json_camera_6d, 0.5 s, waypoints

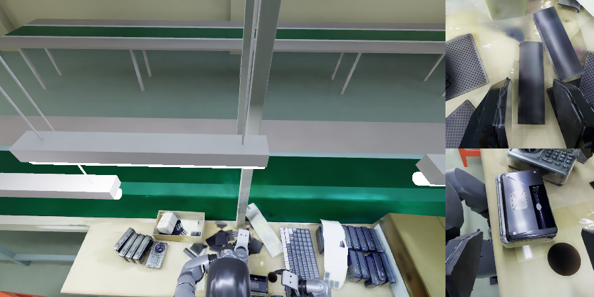R 204 538 865, -79 25 55, 25 -69 68, 79. L 92 445 1041, 13 0 99, 98 15 -13, 32. Camera 1073, 0 -69 -72
{"right": {"position": [0.204, 0.538, 0.865], "rotation": [-0.552, -0.681, -0.481, 0.253, -0.686, 0.682], "gripper": 0.079}, "left": {"position": [0.092, 0.445, 1.041], "rotation": [0.150, -0.988, -0.023, 0.980, 0.152, -0.128], "gripper": 0.032}}

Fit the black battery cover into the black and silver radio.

{"right": {"position": [0.226, 0.531, 0.858], "rotation": [-0.532, -0.714, -0.455, 0.346, -0.673, 0.654], "gripper": 0.080}, "left": {"position": [0.092, 0.446, 1.042], "rotation": [0.153, -0.988, -0.022, 0.979, 0.155, -0.131], "gripper": 0.032}}
